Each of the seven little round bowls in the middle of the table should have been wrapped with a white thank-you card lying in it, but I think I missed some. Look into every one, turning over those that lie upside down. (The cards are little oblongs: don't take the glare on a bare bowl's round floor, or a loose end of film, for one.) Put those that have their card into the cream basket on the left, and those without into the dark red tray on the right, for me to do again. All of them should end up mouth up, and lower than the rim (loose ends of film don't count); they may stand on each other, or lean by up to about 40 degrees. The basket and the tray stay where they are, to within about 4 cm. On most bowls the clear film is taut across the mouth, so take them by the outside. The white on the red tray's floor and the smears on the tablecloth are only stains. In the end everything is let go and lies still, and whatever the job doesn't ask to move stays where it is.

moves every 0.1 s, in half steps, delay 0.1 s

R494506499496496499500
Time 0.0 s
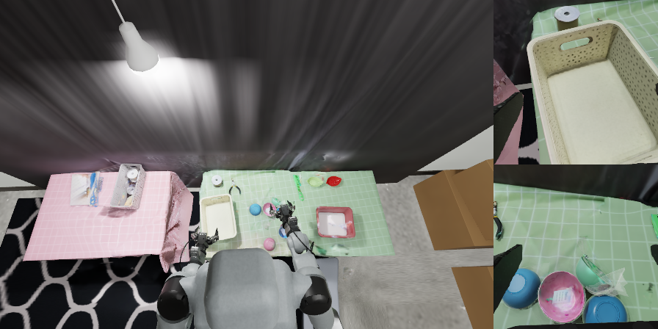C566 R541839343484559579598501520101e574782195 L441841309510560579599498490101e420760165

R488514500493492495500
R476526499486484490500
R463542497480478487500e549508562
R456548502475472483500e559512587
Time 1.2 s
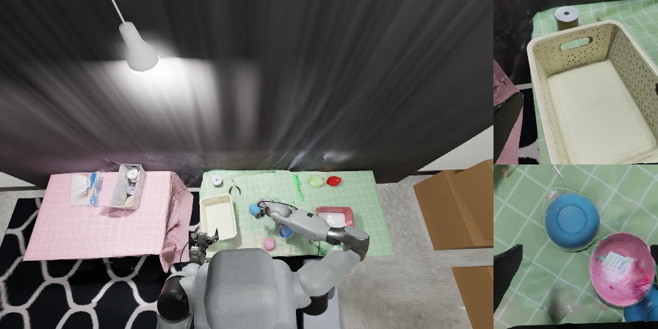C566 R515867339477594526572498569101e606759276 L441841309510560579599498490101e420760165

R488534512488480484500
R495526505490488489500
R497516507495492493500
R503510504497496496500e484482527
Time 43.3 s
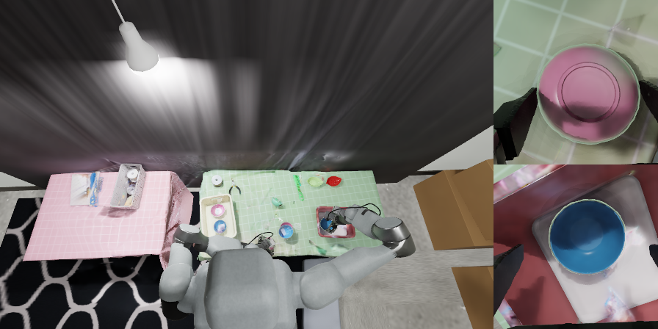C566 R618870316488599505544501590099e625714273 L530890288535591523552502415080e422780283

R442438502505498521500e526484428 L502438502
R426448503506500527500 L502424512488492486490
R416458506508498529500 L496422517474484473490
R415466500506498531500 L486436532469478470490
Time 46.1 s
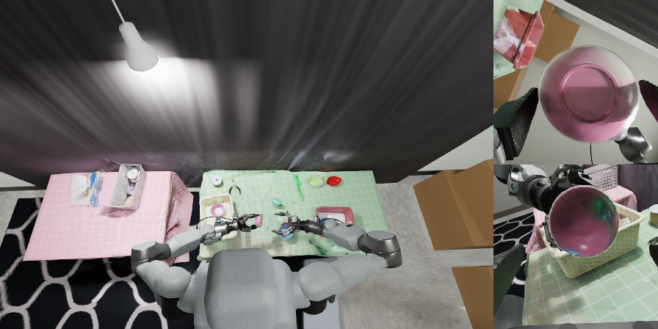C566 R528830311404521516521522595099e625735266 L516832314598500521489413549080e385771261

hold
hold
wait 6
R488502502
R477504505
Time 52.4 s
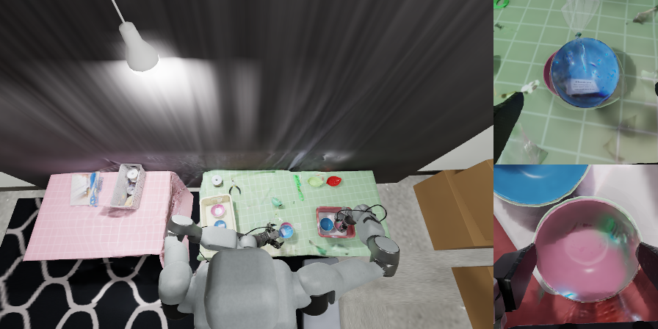C566 R641886316499600500545500589079e624742259 L546866301564572527537502407100e416771291

hold
hold
L508508503500504500500
L515516506500508500500
L526528512500510500500
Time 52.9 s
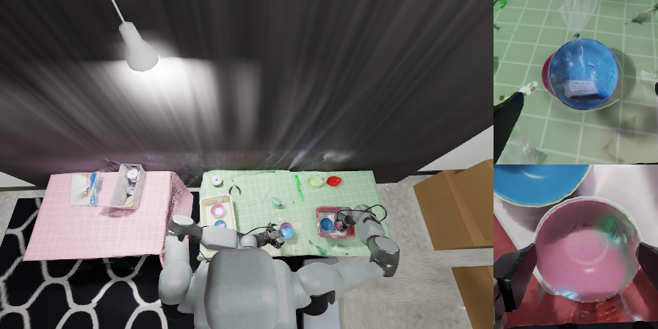C566 R641886316499600500545500589079e624742259 L547866301564572526535502406100e417771291

L533538518500512502500
R500498500500500500516 L531538518500508502500e535522489
R500496500500500500516 L525536519e527528478
R500486500500500500519 L521534509
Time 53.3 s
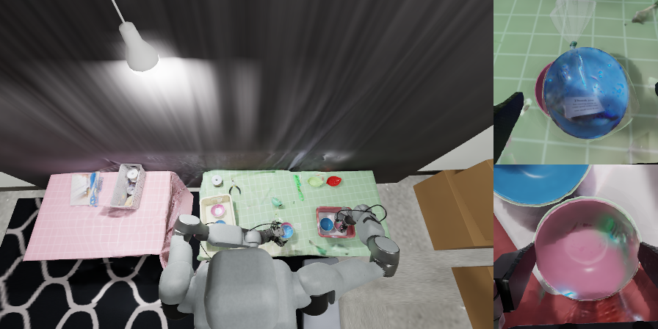C566 R641886316499600500545500589085e625742259 L554873303566572521529502404100e424773292

R502478500500500500510 L523528507
R503452504502500500505 L515518506
R499432504 L507512505
R477418505502494500500 L502504502500500500460e495514482
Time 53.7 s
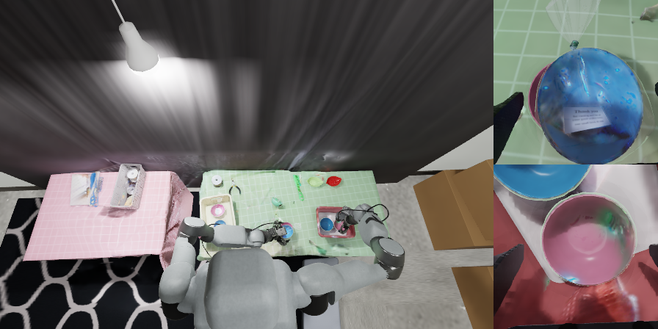C566 R642879315499600500545500589099e627737257 L558878305565573522529502404100e429777289

R450416503500488502500 L500498498500500498460e489514479
R415436500501482504500 L497498496498498498470
R399454498502478502500 L497500496500500500484
R378476493502474502500 L499492496500502500484
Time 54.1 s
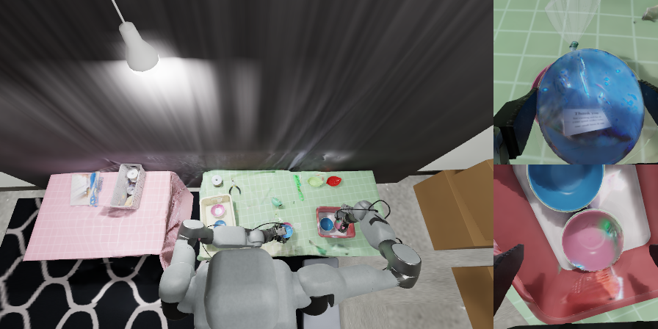C566 R632865315500600500538500593099e631727251 L558878305565572522530502404077e428778287

R374488492500472502500 L499486496500500500484
R371496488500472502500 L500460500e477502491
R370496492500472502500 L502436500e469498492
R369494490501472504500 L464430503497484496490
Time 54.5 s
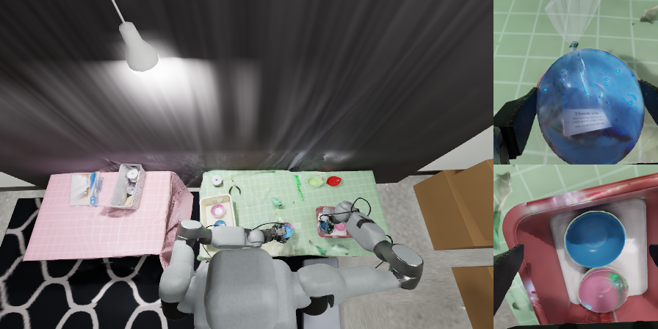C566 R609862313501600501520499598099e631726251 L557873305564573522529503404077e424778285

R371494490501474504500 L420436507496468499490
R375494488500474502500e488540516 L386460506494458501490
R371494488500472502500e485548520 L387466502493454497490
R373496488498474502500 L383474501493454497490e417508411
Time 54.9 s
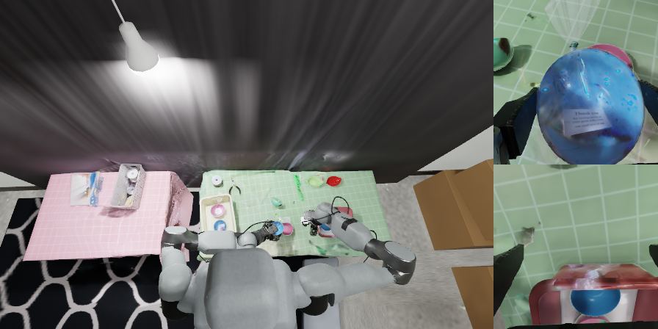C566 R585861312501600501500499600099e629732255 L538863309557574537552502415077e409778277

R377498489498474502500 L381474503494454499490e426504409
R392504493500476502500 L382474507494452499490
R408510491500480502500 L382476509494452499490
R444530492500488502500 L380478509494452499490
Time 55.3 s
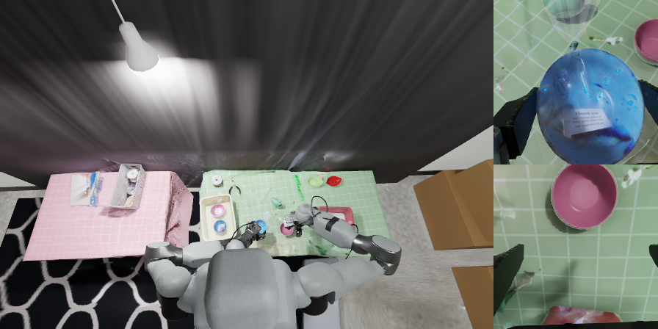C566 R562862310500600501483499599099e624741261 L512859311540576551579500438077e394778261

R475546495e480542503 L378476509494452501490e453488424
R499542496e487532494 L378476509494454501490e459488425
R499530496 L380476509496452499490
R502514502 L376478512496452501490
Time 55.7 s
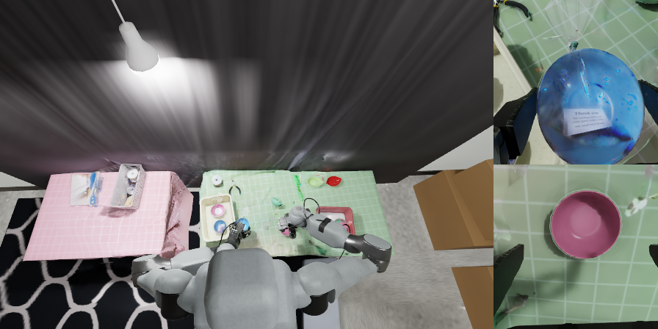C566 R557869309499600501480499598099e621748263 L486856314520578559595499469077e385775247

R500504500 L378478511496452501490
L379488515496452501490
L381500513496454501490e483486454
L417550510498470500490e504506457
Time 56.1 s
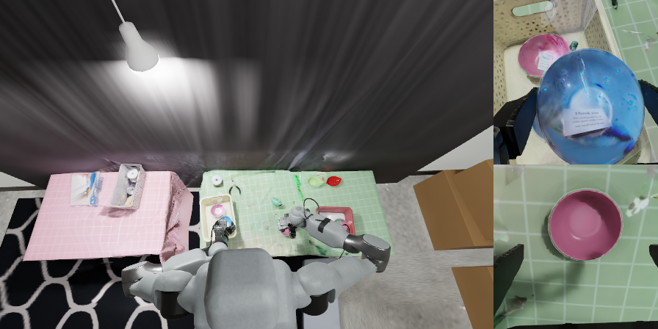C566 R557870309499600501480499598099e620749263 L460853317498580560600500504077e380772240

L452600503498482500490
L475614495496492503490
L488602498
Re499510490 L495570497
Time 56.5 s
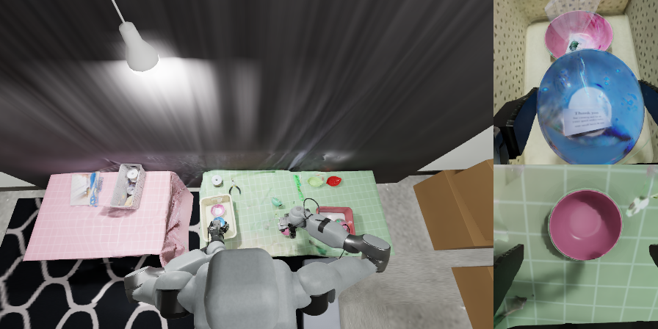C566 R557870309499600501480499598099e620749263 L451870318491581558599500516077e383775235

Re498510488 L497546494
R497500496 L502524498e510508488
L502516498e508506489
L500508498
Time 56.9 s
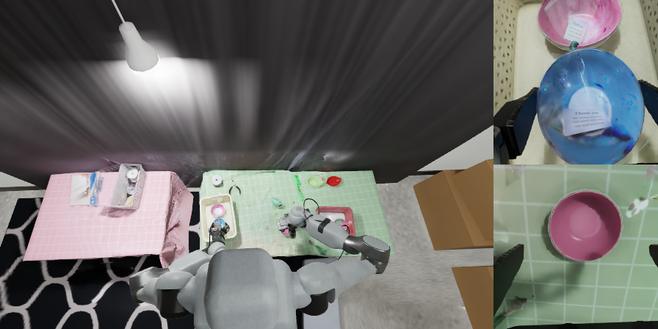C566 R556870309499600501480499598099e620750262 L451878318490581558599500516077e386778234

hold
hold
hold
hold
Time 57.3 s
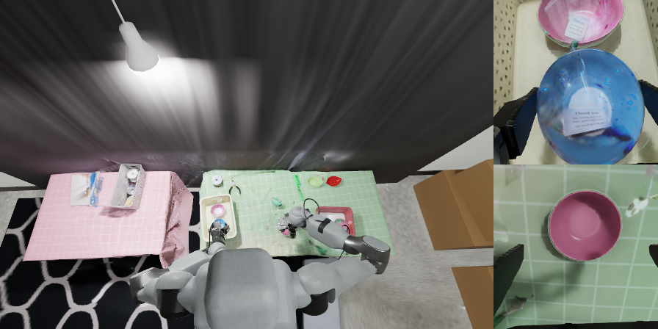C566 R557870310499600501480499598099e620750262 L451879318490581558599501516077e387778234

hold
R500512500 L500496500502500498524
R500524502 L500496500502500498524
R502542502 L499486494500500500519
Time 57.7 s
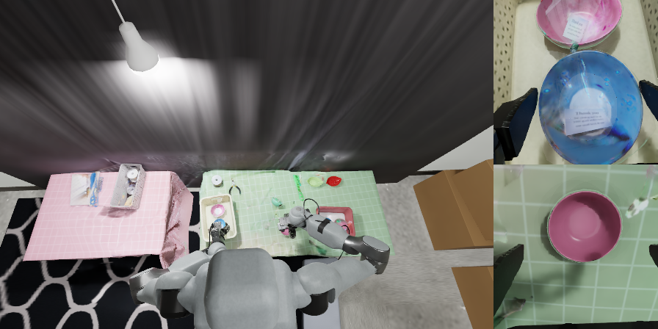C566 R556872310499600501479499598099e619751262 L451879318491581558599500516087e386778233

R504556501 L503476492500500500506
R506556497 L496448486
R506550497 L488424484502502500500
R504542499 L460410492508504501500
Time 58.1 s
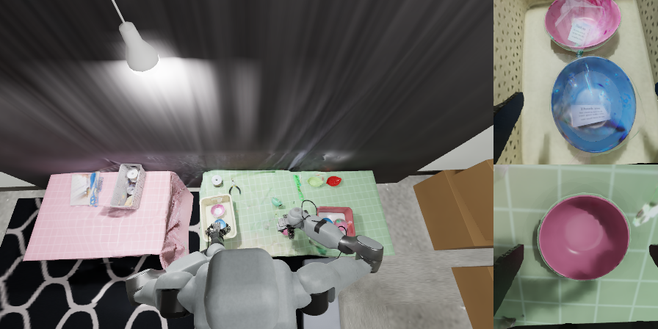C566 R556881310499600501479499598099e616756262 L450872316491581558599500516100e382774232

R504538497e485528492 L435410497510506501500
R504526499e488522490 L421412501510506501500
R504518497 L422410503512506500500e432398473
R502506502500500500460 L424410503512508500500e438388475
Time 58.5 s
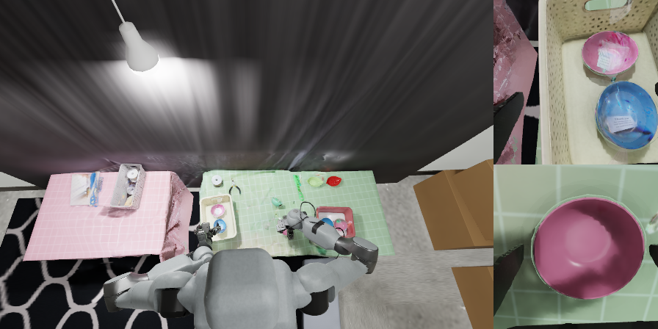C566 R556888310499600501479499598099e614760262 L436854315492576565599500512100e369758229

R502498500500500500460 L421412501512506500500
R500498502500500500471 L419412501512506500500
R502498502500500500479 L421414501510508503500
R502492502500500500479 L425420501510506503500
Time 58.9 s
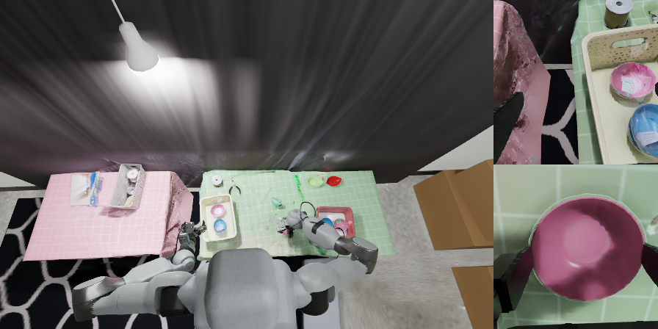C566 R556888310499600500479499598081e614760261 L419836316496570572600499507100e358732227

R502486502500500500479 L431426500510506501500
R503460504 L447456497506506501500
R503436504e520478485 L457482498505504503500
R540422512e536456473 L477506495
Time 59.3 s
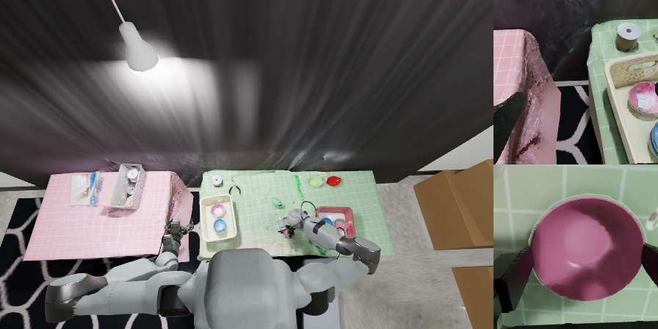C566 R557883309499600500479500598081e616757260 L407823317498564577600499503100e354710230

R577422513502502500490 L489522493
R613434514502504498490 L499516496
R613442514 L497508496
R623448515500504498490 L499504496
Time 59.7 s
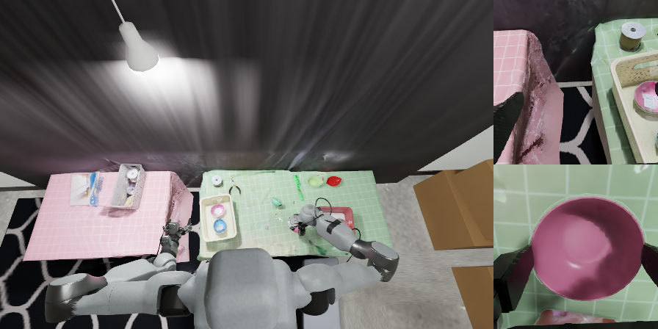C566 R573868311499600500479500598081e624745254 L405825317498564577600499503100e354709230

R625448514 L499504496
R628448516502506498490 L499502496
R628448518502506498490 L497502496
R630458518
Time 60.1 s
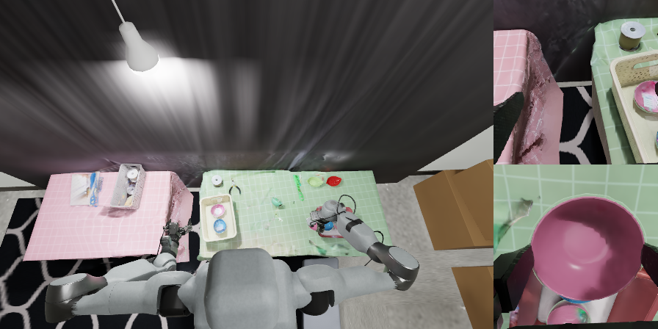C566 R597858313498600500481500598081e630730249 L405825317498564577600499503100e354710230

R632466518
R599530512502506498490
R562590509502506498490
R519614493
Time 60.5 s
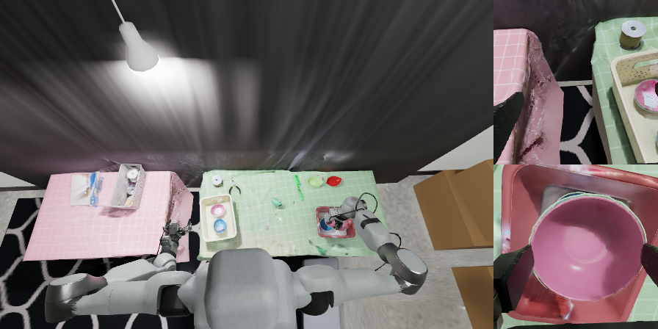C566 R618858317499600502483498599081e631727247 L405826317498564577600500503100e354709230

R513604490e476580516
R510568497e481558507
R506542497
R508520503
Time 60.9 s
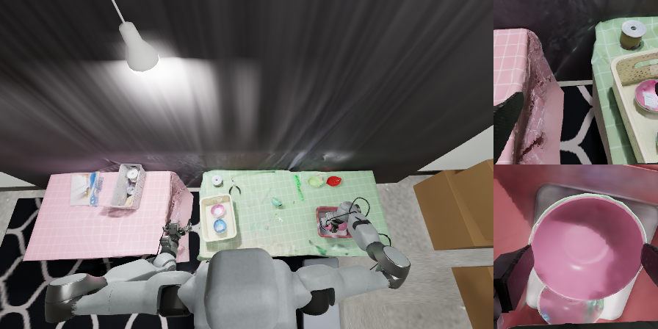C566 R620876316499600500483500599081e627740250 L405826317498564577600500503100e354709230

R502514502
R502506500
hold
hold
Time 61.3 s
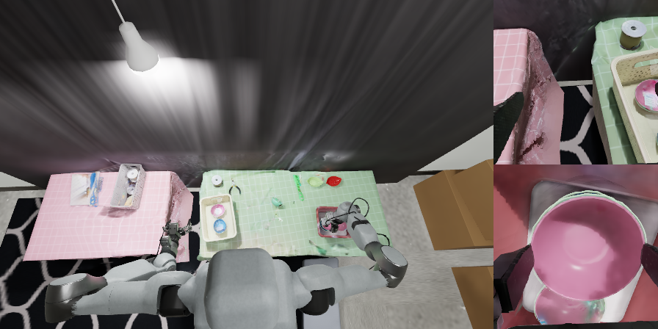C566 R620878316499600500484499599081e627742250 L405826317498564577600500503100e354709230

hold
R502500500500500500519
R502496500500500500519
R502484500500500498516
R502474500500500498506
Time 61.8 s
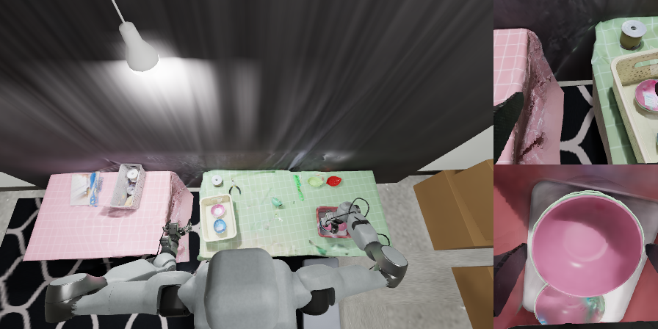C566 R620877316499600500484500599097e627741250 L405826317498564577600500503100e354709230

R498442502
R497414505500502502500
R477416521498520500500
R454434531496538501500
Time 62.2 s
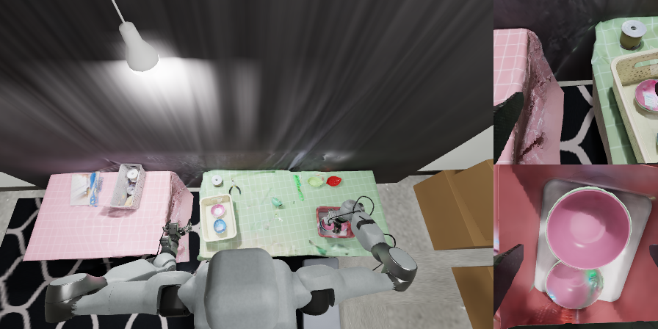C566 R620865316500600499488501599099e629734248 L405826317498564577600500503100e354709230

R433470538496546503500
R435496540494550503500
R430510536493552505500
R441508541494552501500
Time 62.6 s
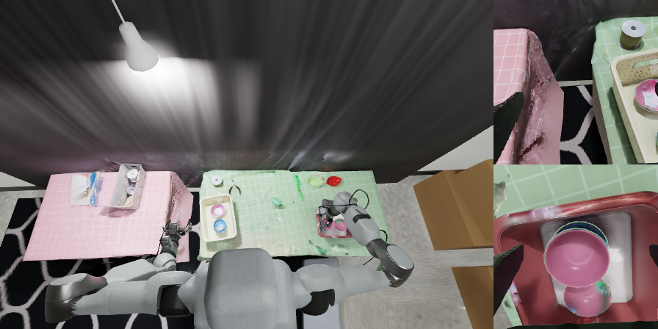C566 R608860322498600494523506597099e628738252 L405826317498564577600500503100e354709230

R439508541494552501500
R435506540494554503500
R456508533495554507500
R473504522495530497500e498366630
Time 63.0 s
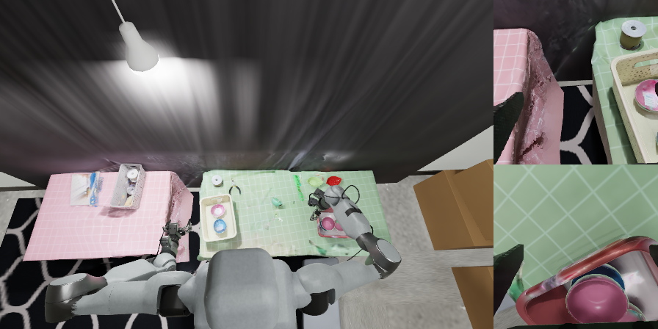C566 R594862329491599491557512581099e623744259 L405826317498564577600500503100e354709230

R481504521491542491500e478350655
R480504527486560490500e453356666
R479506535484574486500e434374661
R488504546483582482500e426398644
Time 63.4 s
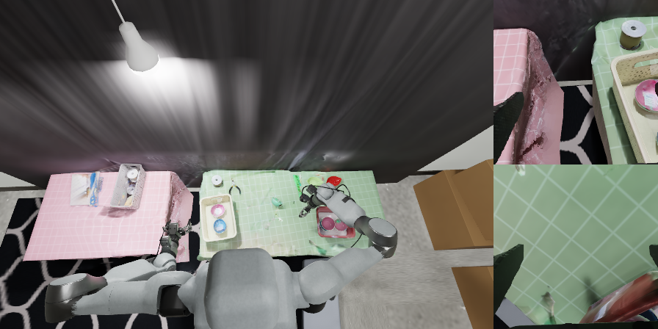C566 R580865332484598489570519569099e620731277 L405826317498564577600500503100e354709230

R492502554483586482500e424422622
R480504555486586484500e427448599
R465506555486584488500e436474576
R453508551487578492500e445496556
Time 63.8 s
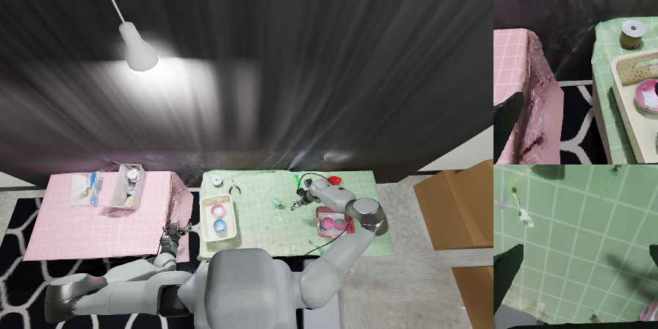C566 R572866339482598488593520530099e611722294 L405826317498564577600500503100e354709230

R442510547487570496500e454510543
R439510541490562497500
R443512536492554499500
R446512532494548501500
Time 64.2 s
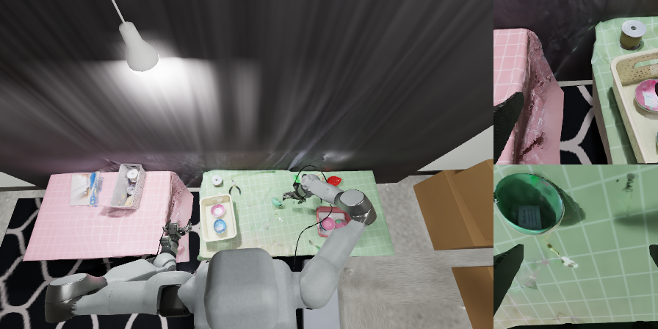C566 R561868348479597489596518480099e602724302 L405826317498564577600500503100e354709230

R448510530494544501500
R457508524494536501500e509560477
R461506522496528503500e518576459
R470502516499522504500
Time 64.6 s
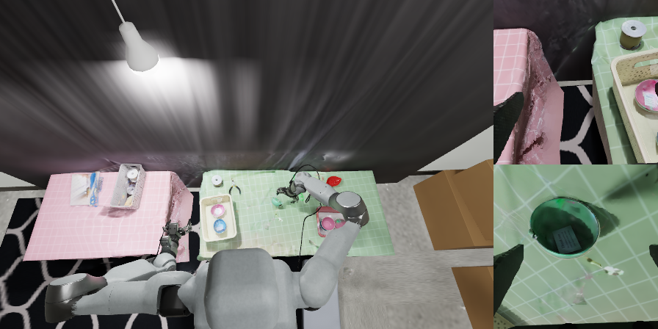C566 R551870353477597491587516453099e600732302 L405826317498564577600500503100e354709230

R479500511499516504500
R493500507500506502500
hold
hold
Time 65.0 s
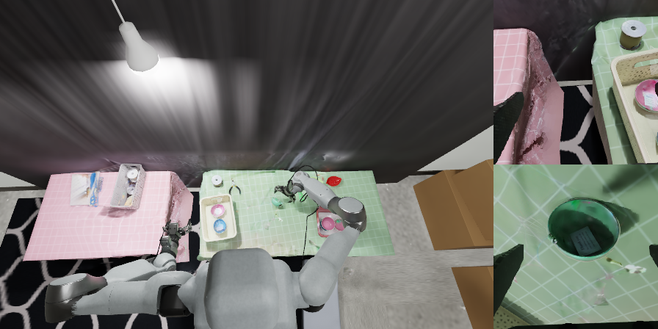C566 R548870355475596493582517445099e602739298 L405826317498564577600500503100e354709230

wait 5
R496510499
R494522499500502498500
R488540498
R483552496e474564490
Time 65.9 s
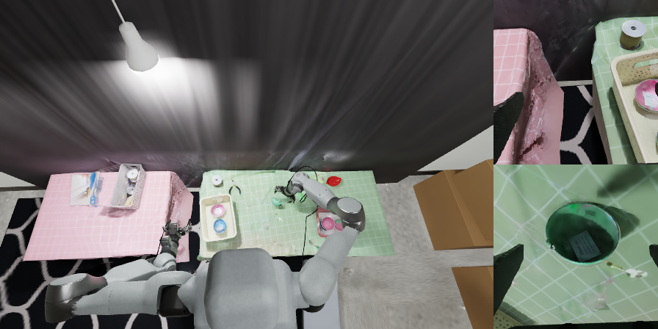C566 R547873356475597493581517444099e600741298 L405826317498564577600500503100e354709230

R487554494e477570481
R483548492
R486538498
R490534497
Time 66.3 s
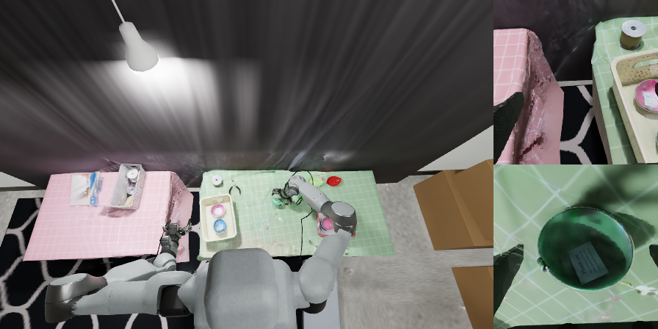C566 R545883355475597493581517444099e596751296 L405826317498564577600500503100e354709230

R493524497e484538486
R495516497e489536481
R492504499498502502460
R494496501498500500460
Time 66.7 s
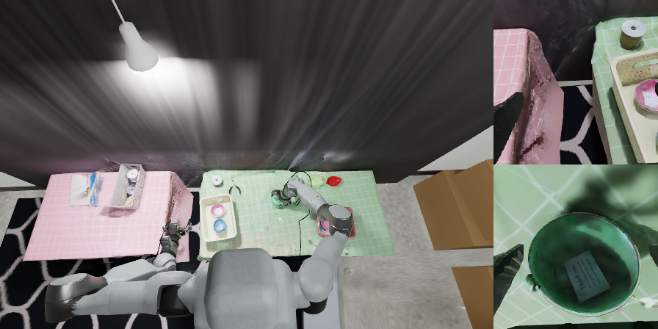C566 R544887354476597493582516444094e594756294 L405826317498564577600500503100e354709230

R494496503500500500470
R494498501500500500482e497508494
R494498501500500500482
R492500499500500502482
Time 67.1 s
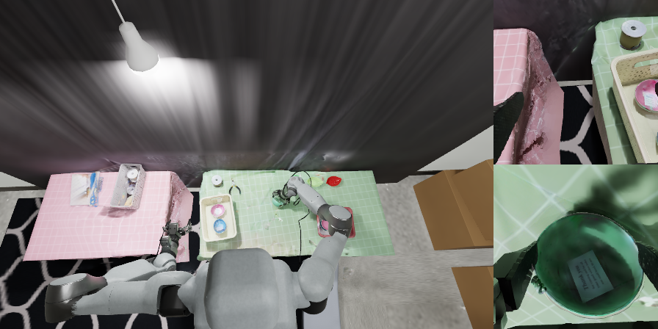C566 R545887355476597492581516444078e594757294 L405826317498564577600500503100e354709230

R494500499
hold
hold
hold
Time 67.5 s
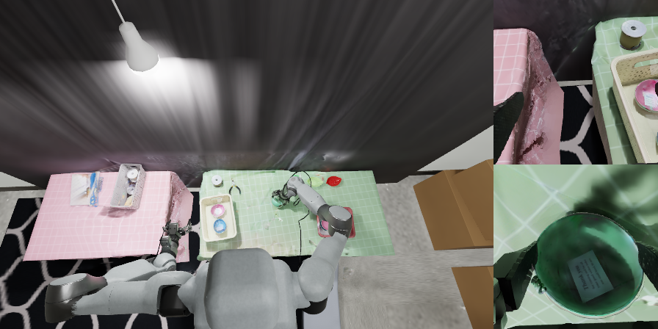C566 R544887354476597493581516444078e594757294 L405826317498564577600500503100e354709230

hold
hold
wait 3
R500492500
R500486500
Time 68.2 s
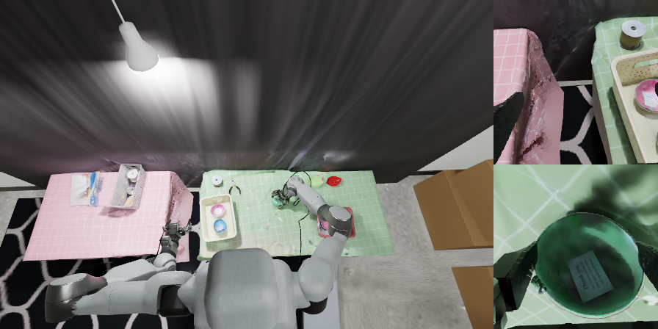C566 R544886354476597492582516444078e594757293 L405826317498564577600500503100e354709230

R503458504
R503432506
R471412506510488501490e541482476
R435406499518476501490e538486472
